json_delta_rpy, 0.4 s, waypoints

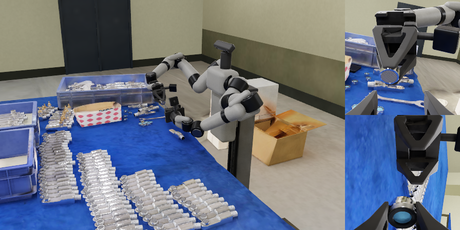R 344 -20 196, 2 94 -35, 20 34 92, 22. L 332 51 191, 1 -97 25, -99 3 17, 39. Camera 910 1703 780, -32 -88 -34, -94 34 0

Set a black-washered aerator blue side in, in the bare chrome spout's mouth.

{"right": {"position": {"x": -9.4, "y": 14.3, "z": 7.7}, "rotation": {"roll": 3.8, "pitch": -1.0, "yaw": 1.5}, "grip": 0.12}, "left": {"position": {"x": -1.8, "y": -8.9, "z": 1.7}, "rotation": {"roll": -0.4, "pitch": 0.5, "yaw": -0.5}}}
